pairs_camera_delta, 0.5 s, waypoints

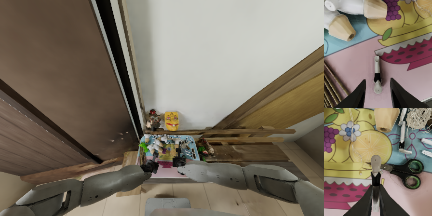R 135 459 808, 0 28 96, 100 2 -1, 10. L -64 481 782, 19 33 93, 92 27 -28, 35. Base. Camera 957, 0 -72 -70

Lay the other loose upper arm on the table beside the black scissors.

R: position x=+21 y=+54 z=-36 rotation rx=+0.0 ry=-6.7 rz=-6.6 grip=-2 | L: position x=+0 y=+0 z=+0 rotation rx=+0.3 ry=-0.3 rz=-0.3 grip=+1 | base forward=-1 left=+0 turn_left=+0.0
